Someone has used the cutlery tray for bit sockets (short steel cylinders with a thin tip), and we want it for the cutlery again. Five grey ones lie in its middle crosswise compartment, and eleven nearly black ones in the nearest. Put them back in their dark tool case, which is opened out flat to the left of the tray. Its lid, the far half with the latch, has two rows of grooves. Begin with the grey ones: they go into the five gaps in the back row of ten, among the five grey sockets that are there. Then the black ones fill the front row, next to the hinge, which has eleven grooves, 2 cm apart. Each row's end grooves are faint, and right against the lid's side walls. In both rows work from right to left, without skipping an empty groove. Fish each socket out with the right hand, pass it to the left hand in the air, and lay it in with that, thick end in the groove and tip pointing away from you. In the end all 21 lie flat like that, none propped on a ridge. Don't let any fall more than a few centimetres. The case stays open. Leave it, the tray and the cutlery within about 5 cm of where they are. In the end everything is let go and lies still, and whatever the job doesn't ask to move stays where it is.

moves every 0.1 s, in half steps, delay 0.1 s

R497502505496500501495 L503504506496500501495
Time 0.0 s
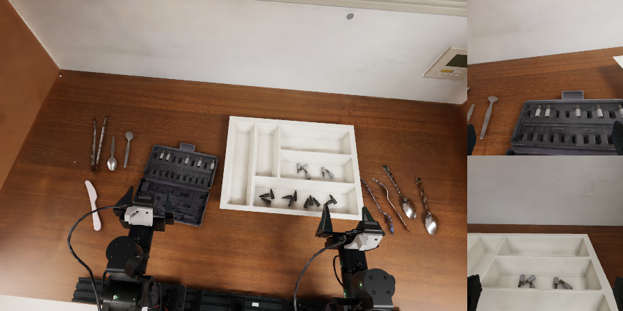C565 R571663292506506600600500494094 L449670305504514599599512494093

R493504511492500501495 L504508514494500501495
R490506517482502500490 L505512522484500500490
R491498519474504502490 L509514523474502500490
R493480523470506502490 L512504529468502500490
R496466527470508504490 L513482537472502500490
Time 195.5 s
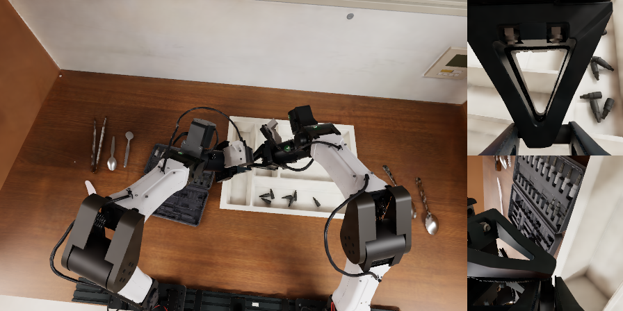C565 R513679327418557495556581515011 L515679327581556516511512401034

L500498500500500500495
L500498500500500500495
L500498500500500500495
L500498500500500500505
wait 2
R500502500500500500514
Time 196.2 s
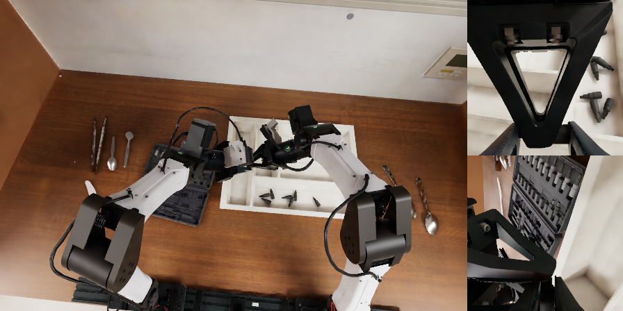C565 R513679327418557495556581515011 L515679327581556516511512401033

R498502500500500500511
R500502500500500500505
hold
hold
hold
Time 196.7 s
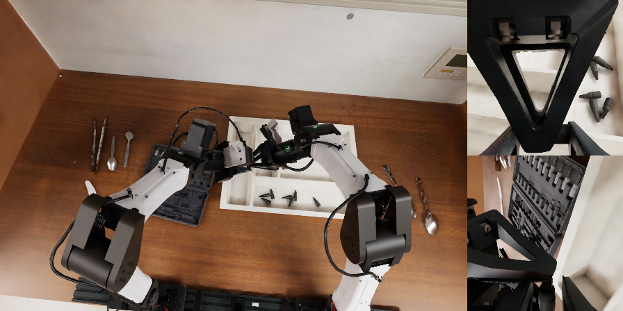C565 R513679327418557495556581515022 L515679327581556515511512401033

hold
R510494501 L490504501
R520486501 L480508503502502502500
R542486496503498492500 L466514501502504512500
R563484500512496484500 L452518503501506520500
R576492498523492473500 L441514514508508529500
R582496493529488464500 L439506528515510534500
R585500488531486457500 L436512533517512538500
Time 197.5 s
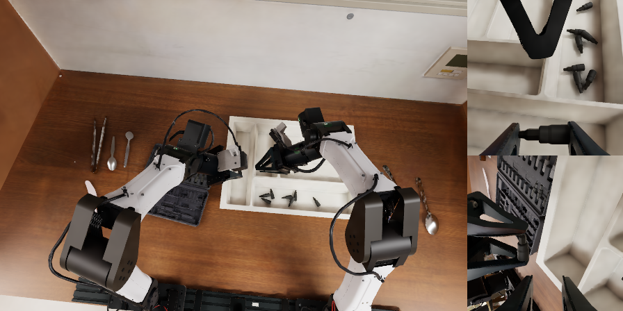C565 R522679323424564492563576514022 L507683323574567508505506400033

R589508484528486454500 L432520533516512542500
R594522477524486450500 L428524532514514545500
R595534469519486449500 L425526530514514545500
R596538467517486447500 L423526531514514545500
R596536467517488447500 L423528529510512547500
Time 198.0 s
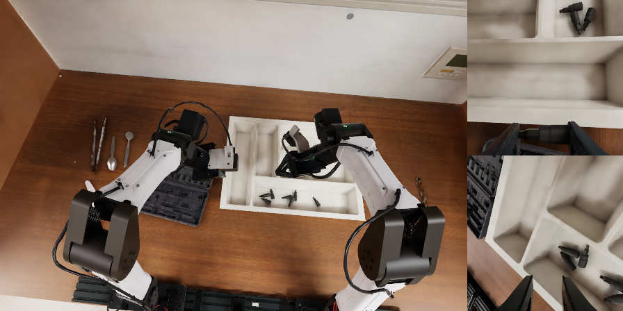C565 R537681320444583499579553531022 L495686325554584504494508401033

R596536467517488447500 L421528529508512547500
R597534471517488447500 L421530529509512549500
R597536469517488445500 L419530527509512549500
R595538471515488447500 L421530525506512548500
R573528476509492460500 L438522523507508535500
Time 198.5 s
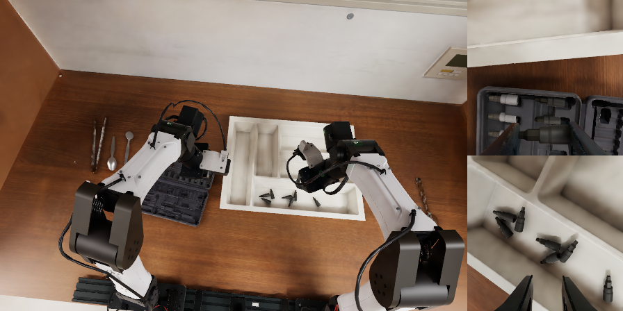C565 R553687313472596506588523542022 L482692326528596502483507402033

R566526479507494465500 L444520522506506531500
R558526482508494467500 L450520517504504530500
R552522481506496471500 L454520516502504526500
R548520483505496475500 L458520516501502522500
R543518486504498481500 L464516515502502518500
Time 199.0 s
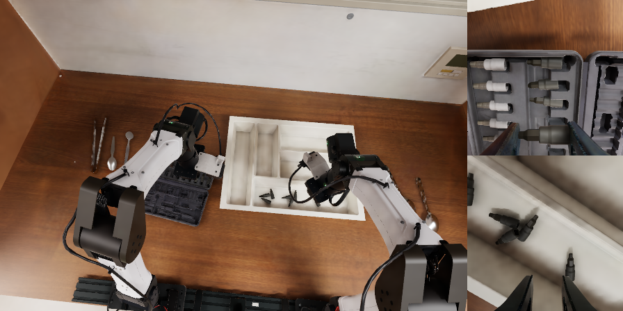C565 R562692310489599511588504548022 L475695327510599503477505403034

R538518485502498484500 L468514514502502514500
R533516487502500488500 L469516512502500512500
R527512488503500490500 L473516510501500510500
R523512491501500492500 L475518507499498508500
R521514491499502494500 L479522507
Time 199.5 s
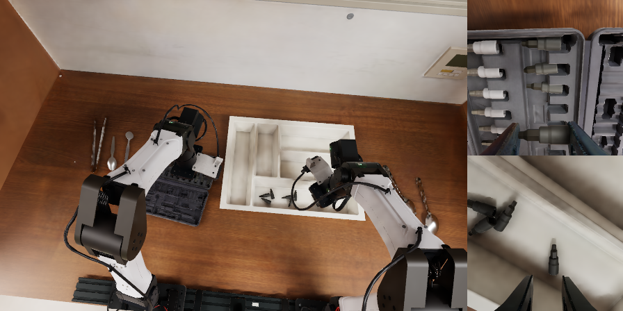C565 R567695309496599513587497549022 L471696328504600503475504403034

R519518491 L479528507
R517518490 L480526505
R513514490 L482522500
R511510490 L483520496
R511508492 L483520496
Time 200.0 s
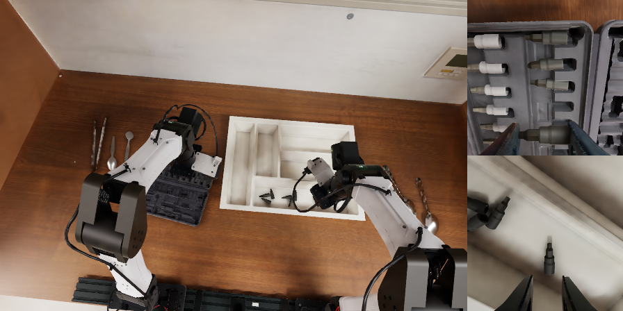C565 R568696309496599514587496549022 L470698329503600504475505403034

R511508492 L483520496
R511510492 L483520496
R509506495 L488516498
R505504495 L492510499
R504502497 L498504500
hold
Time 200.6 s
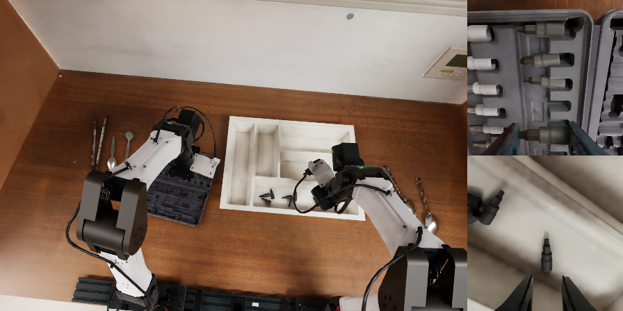C565 R569697308498599513587495548022 L469700329501600503476503403034

hold
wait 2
R500510500498498500500 L500506502
R500520500496498501500 L500512502
R500536500492498501500 L500518502
R502548498486500500500 L500518500496498503500
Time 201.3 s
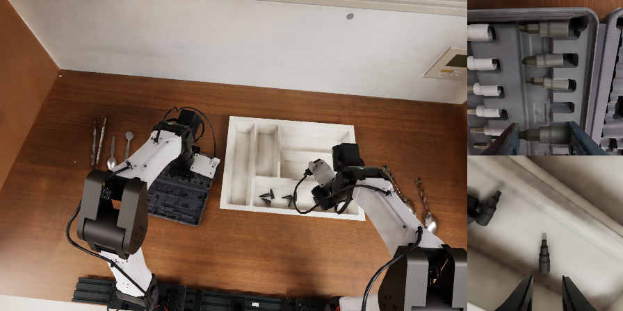C565 R570698308498599514587495549022 L469701329501600503476504403034

R501550494484500500500 L500514500
R499544494488500502500 L500512502
R500534500492500501500 L502506502
R499532496490500501500 L502506502498500500500
R497528494490500501500 L502504500
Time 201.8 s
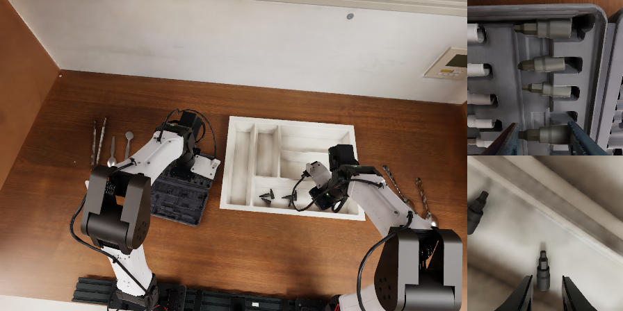C565 R570704308498600509587497549022 L468704329500600502476502403034

R497526496492500501500 L502506500
R498524500494500501500 L502502502
R498522498494500501500
R497520496494500501500 L502502502
R497520496494500501500 L502504502
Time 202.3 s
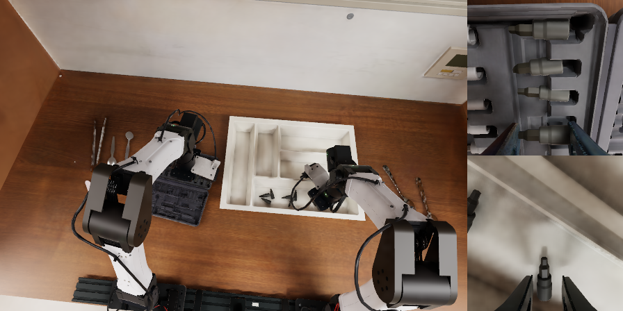C565 R570707308498600506587498549022 L468705329500600500476500403034

R497522496494500501500 L502504502
R497522494492500501500 L502504500
R497518494492500501500
R497516494494500501500
R497514496
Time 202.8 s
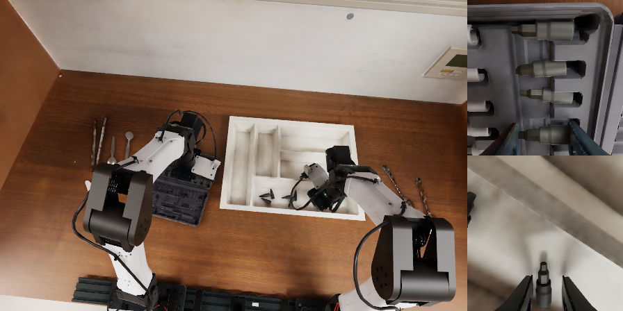C565 R570708308498600506587499549022 L468706330500600501476501403034

R497512496
R497512496
R497510496
R498506498
R496502501
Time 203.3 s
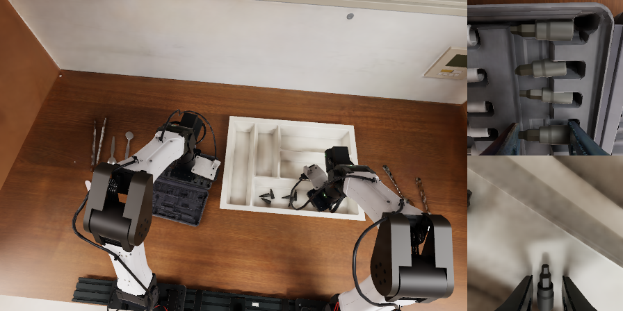C565 R570710308498600504587500549022 L468706329500600501476501403034

hold
hold
R498500500500500500495 L502500500498500500514
R498500500500500500495
R500500502500500500491 L500498500498500500496
R500500502500500500492 L500498502500498500490
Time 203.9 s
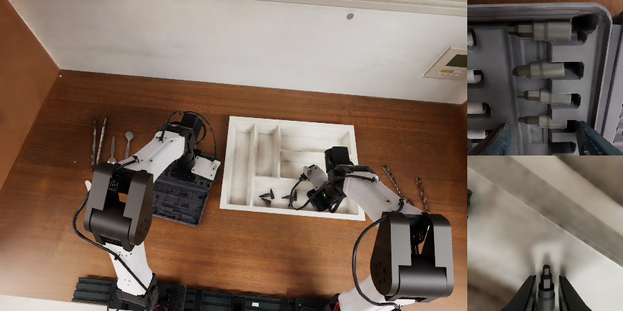C565 R570710308498600504587500549015 L468706329500600500476500403044

R502500502500500500494 L503498504500498500495
R502500502500500500495 L503496504
R500500502500500498495 L501498504
R500500502500498498495 L501496504
R502500502500500498505 L501496504
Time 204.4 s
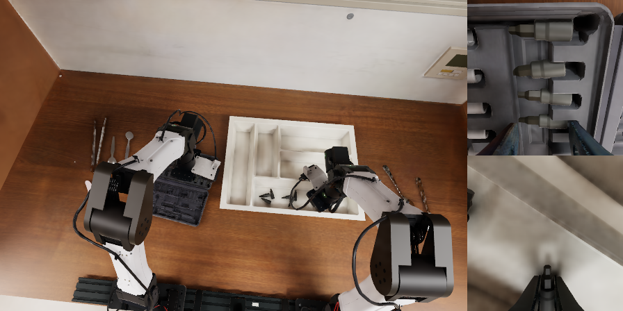C565 R570710308497600503587501549011 L468707329500600500476500403036

L501498504
L501498504
L501496504
L500498502
L500498502
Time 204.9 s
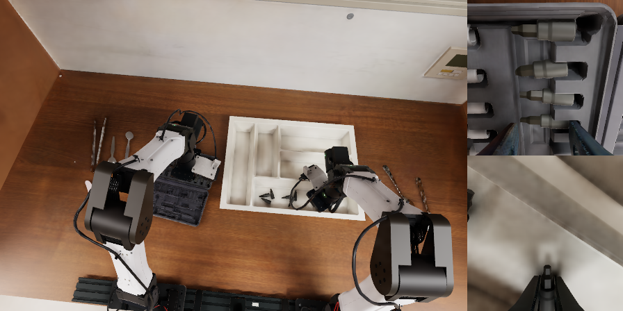C565 R570710308497600503587501549011 L468707330500600500477500403036

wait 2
R503488506506500499500 L501488504504502499500
R502476512510500499500 L503480508508502497500
R502446514518500500500 L505458509511500494500
R502414516526500498500 L510434511515500492500
R484390518527500506500 L524422511516498482533
R470386516524502513500 L538416511514494470533
R468414516518502514500 L537434505510494470516
R442430522508504527500 L542442498505492465500
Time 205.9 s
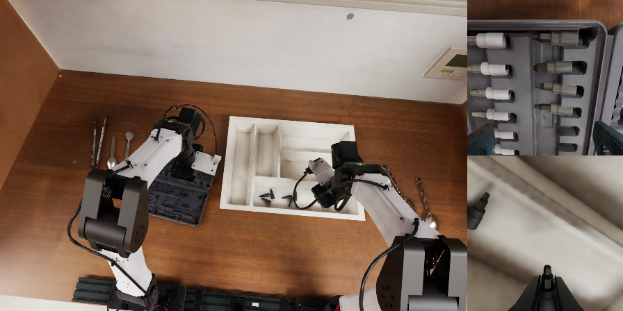C565 R571698310500599512588494548011 L471699331507600504478505403068

R418438523497506541500 L548440494505490459500
R397442532495508553500 L558434494506488453500
R389454531492510558500 L562430494505486449500
R384458526486510560500 L565434489503486447500
R382456524486510562500 L565440485501486447500
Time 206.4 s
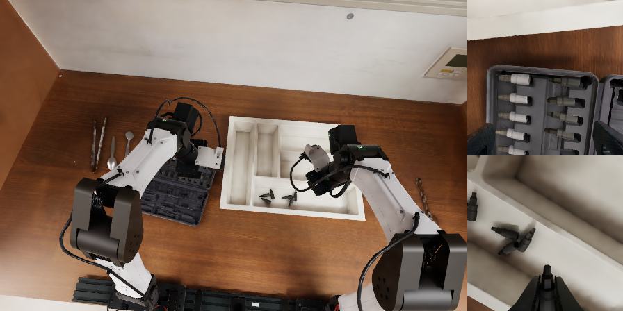C565 R560689315482598508589513543011 L480691331529595506486511402068

R380454526487512564500 L565446477499486448500
R380450522485512565500 L565450473497488448500
R378448521483512565500 L567450471495488448500
R377448519483510565500 L567450471495490448500
R379448518483510565500 L568450468493490448500
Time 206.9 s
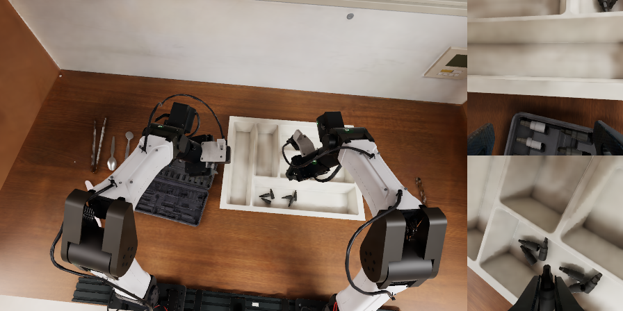C565 R542686322454589501584543533011 L491684331555583513500516401068

R385448516482510563500 L570452464493492450500
R412450508485508551500 L552462465491496463500
R420450509488506548500 L544468464489496467500
R425450510490506544500 L540472470494496471500
R428454508492504542500 L538474469494498473500
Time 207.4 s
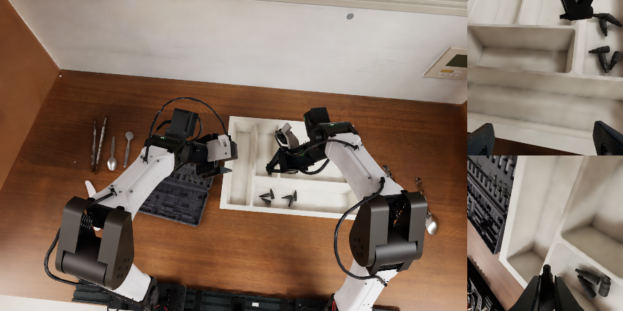C565 R528684325433574497572566522011 L501679331572567517510515402068

R434458503491502538500 L534476467495498476500
R444460502492502533500 L528478472495500480500
R450462501494502529500 L525480472496500484500
R453462498496500527500 L521482475496502486500
R461464495495498523500 L515484474496502488500
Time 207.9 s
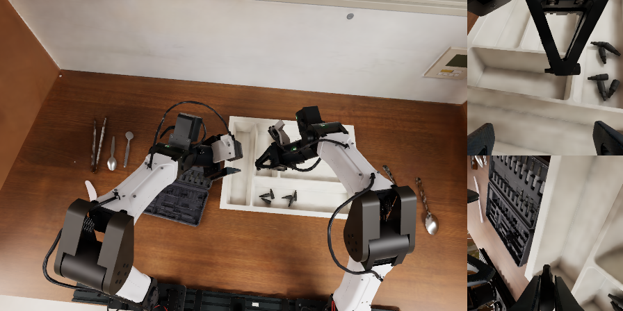C565 R520682328424565497564575517011 L506677330578559519514512402068

R463468493497498521500 L515486476499502492500
R463470495498498518500 L517488476499504494500
R463470493498496516500 L519488477501504494500
R466474488498496516500 L513488480501504494500
R472474490498496514500 L509492481
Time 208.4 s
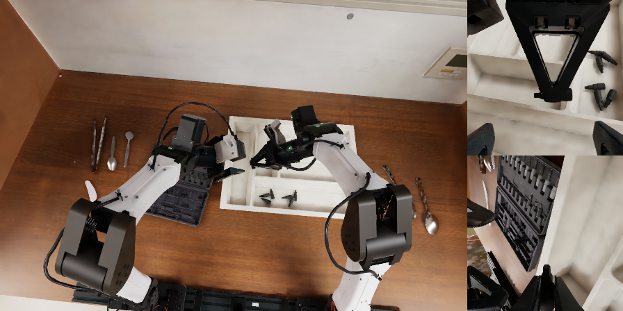C565 R516682329422562497561577515011 L509677329580557518515510402068

R478472489498496514500 L505494479
R480474489498496514500 L505494479
R480474489498496514500 L505494479
R480474489498496514500 L505494479
R482476488500496512500 L504490483
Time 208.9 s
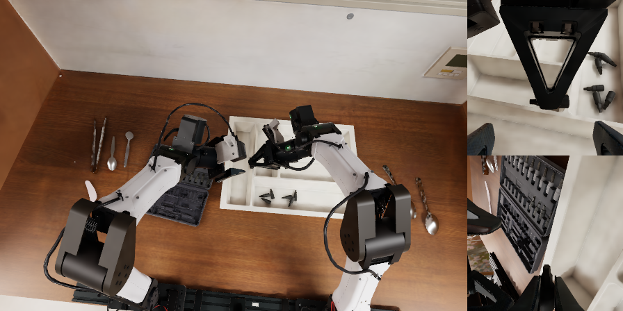C565 R515681329421561497560579515011 L509677328580557517515509402068

R489480491501496510500 L503488492
R493484495501498506500 L501490496
R497488496 L502496498
R500492498
R502492498
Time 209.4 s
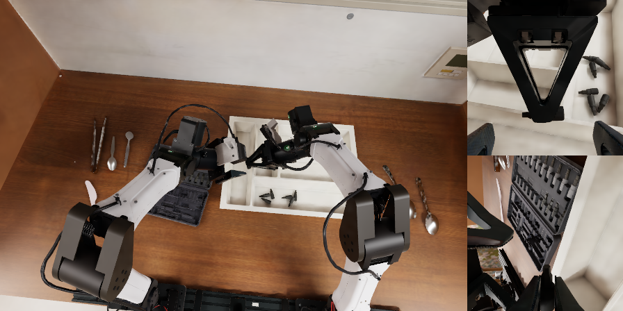C565 R513680328418557495556582515011 L510675327582555517514510401068

R502494498
R502494500
R502494500
R502494498
R502496500
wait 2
R502504500
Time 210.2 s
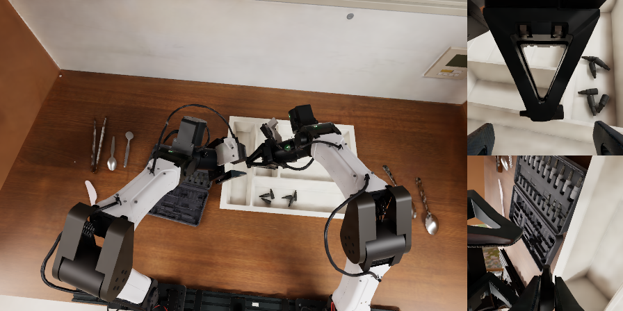C565 R513678328418557496556582516011 L510675327582555517514510401068

R502504498
R502504498
R502504500
R502504500
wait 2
L506506503500498500500
L513510504498496500500
L511512505
L508518503494496503500
L507522507494496503500
L509526507494496503500
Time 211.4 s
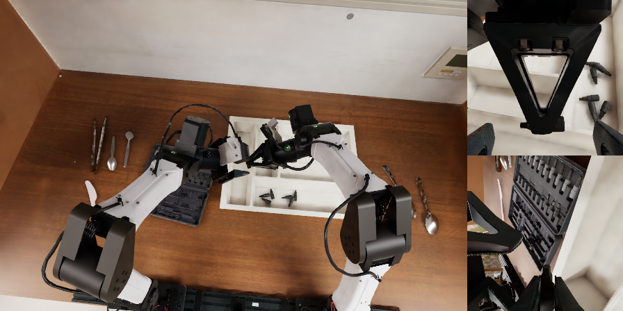C565 R513678328418557496556581516011 L512675327582554518514511402068

L509528507494498503500
L509534507494498503500
L507536507495498505500
L505536505493498505500
L503534504493498505500
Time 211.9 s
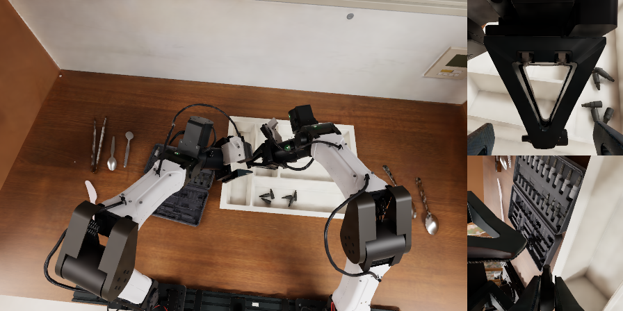C565 R513678328418557496556581516011 L515674327583553518514511402068

L501532506493498505500
L499530506495498505500
L499530506495498505500
L499528506495498505500
L499522504
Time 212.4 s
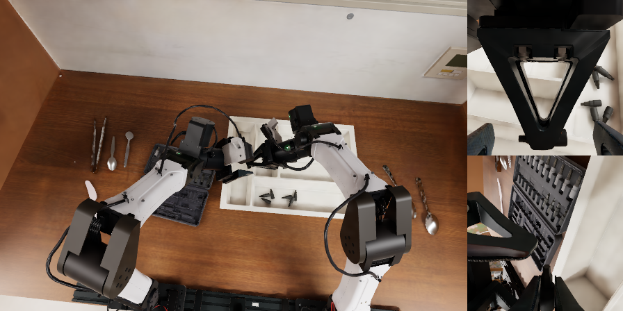C565 R513678327418557496556581516011 L515677328582554518515510402068

L499510504
hold
hold
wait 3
L500498502500500498495
L500498502500500498495
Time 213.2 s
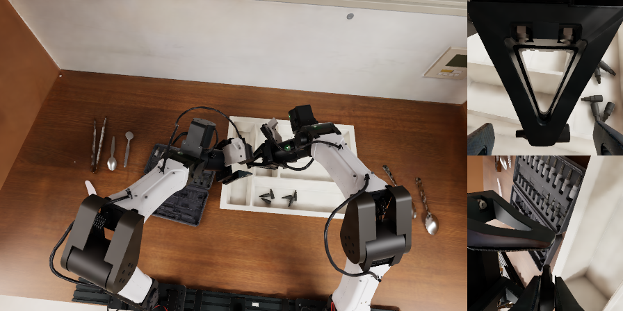C565 R513678327418557496556581516011 L515679328581556517515508402067

L500498502500500500490
L500498500500500500490
L500496502502500500490
L500496502500500500490
L500496502500500500490
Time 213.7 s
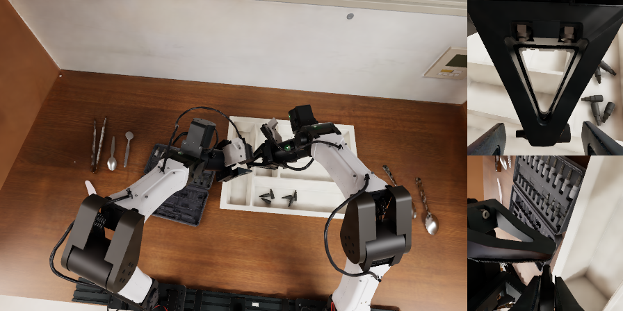C565 R513678327418557496556581516011 L515679328581556517515508402051

L500496502502500500490
L500496502502500498490
L500498502500500500490
L500498500500500500490
L500496500500500500490
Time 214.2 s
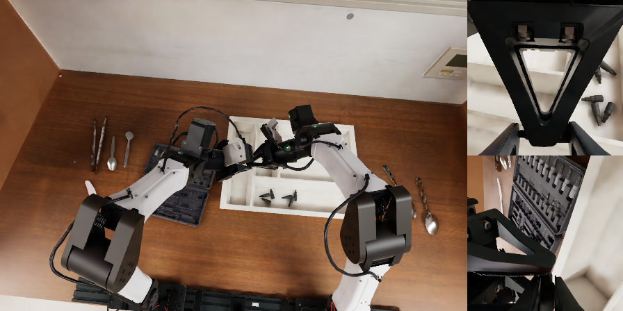C565 R513678327418557496556581515011 L515679328581556517515508402034

L500498502500500500495
L500498502500500500495
L500496502502500500495
L500498500500500500505
L500498500
hold
R500500500500500500514
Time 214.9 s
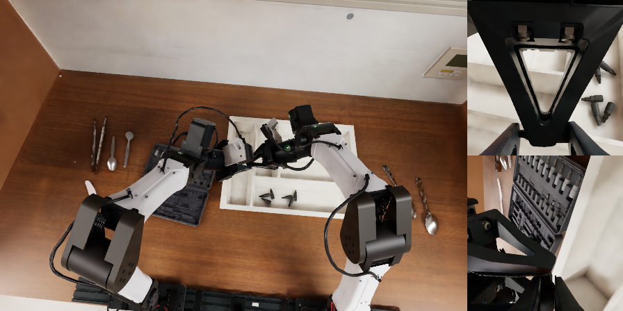C565 R513678327418557496556581515011 L515679328581556517515508402033

R500500500500500500511
R500500500500500500505
hold
hold
hold
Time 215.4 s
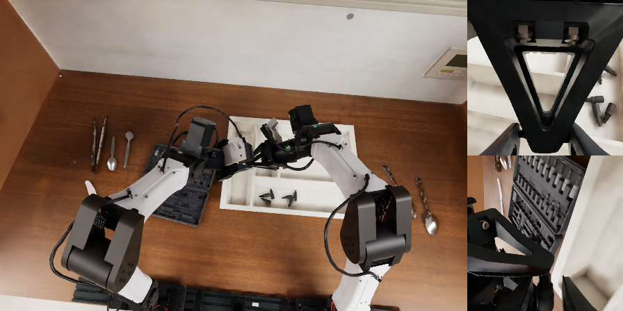C565 R513678327418557496556581515022 L515679328581556517515509402033

hold
R510494501 L496504499
R520486501 L490508499
R530486498507490495500 L480512499500502502500
R540484501517482492500 L470516500503502508500
R539490507528472486500 L454520506504502516500
R536500511536464483500 L449520511505504522500
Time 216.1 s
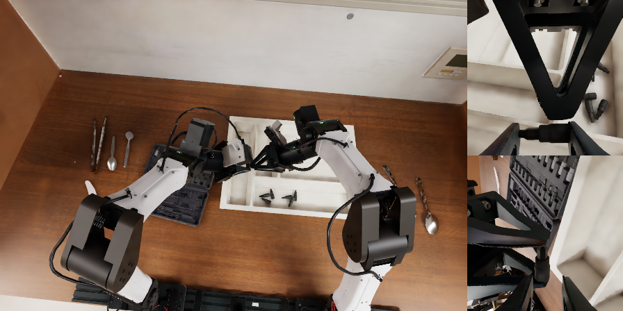C565 R517677324420559490558580516022 L513680326581557514513505401034

R534510512540460480500 L452512515510508527500
R536514509542458480500 L454510518514510528500
R538514509539458478500 L450518519514512530500
R538514509539458478500 L446524517513512533500
R538516509537458477500 L446526517513512533500
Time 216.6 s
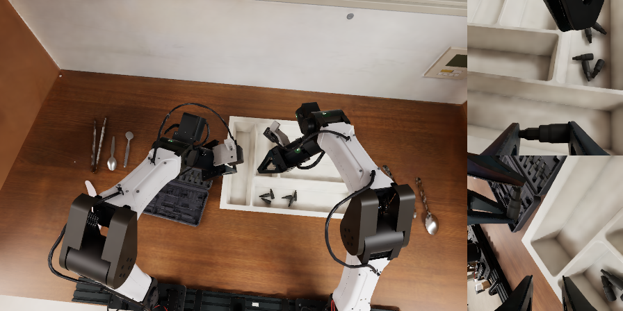C565 R523678321431570482559568543022 L503682326570571510508505401034

R539518505535458477500 L446524517513514533500
R537518505535456477500 L444524518511514533500
R537518503533456475500 L442524518511514535500
R534516501533456475500 L442524516509512535500
R536514499533456475500 L441524514509512535500
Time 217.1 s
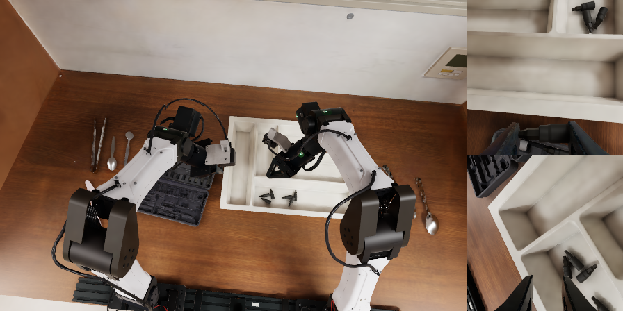C565 R530682320447582480552551569022 L493685327555583507500508400034

R534512495533456475500 L441526514507512535500
R531510490533456475500 L439528514507512535500
R527502490535454475500 L439528514505514536500
R527498490535454475500 L437528513505512536500
R527500490533454475500 L437528513505512536500
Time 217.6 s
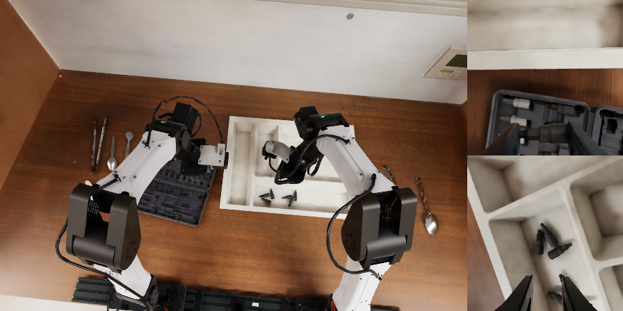C565 R536687317464592482538532587022 L484689329537593505491509401034

R529504490533456475500 L437526511503512538500
R529504492531456476500 L437526511503512538500
R529504492531456474500 L439528510503512536500
R527504494531456474500 L441528508503512534500
R527506492531456474500 L443528508500510532500
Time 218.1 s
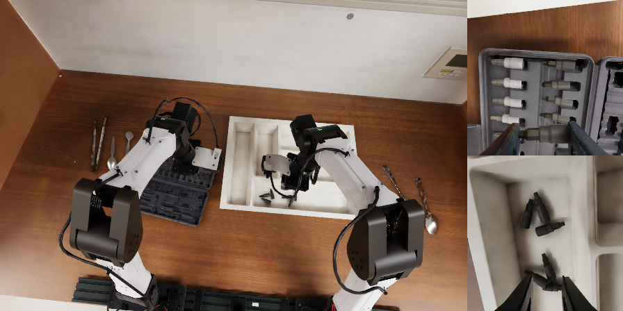C565 R541691314481598491516512598022 L474693330518598505483508402034

R527506492529458474500 L448526507500508528500
R527504492529460476500 L452524506500508526500
R518496498522472481500 L464518505500506518500
R516496500516478486500 L470518504500504514500
R511498505515482488500 L472520502499504510500
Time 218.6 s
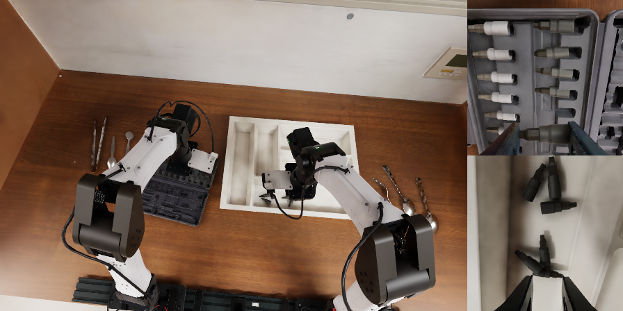C565 R546695312494600503493497600022 L468696331505600505478506403034

R510500501515484488500 L472526500497502508500
R506494501513488492500 L475524497497502506500
R505494503509492495500 L481526495497502506500
R503496506508494497500 L485526492497502506500
R503502506508496497500 L485528490497502505500
